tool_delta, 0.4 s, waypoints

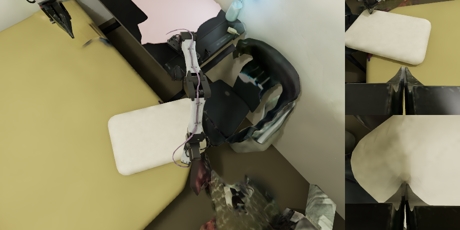R 204 1011 96, 13 98 -17, -94 18 29, 0. L -378 594 502, 53 20 -82, -84 2 -54, 0. Camera 1111, 8 96 26, 100 -8 0

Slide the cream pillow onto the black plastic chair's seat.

R500508449501496498500 L500501500500500500500
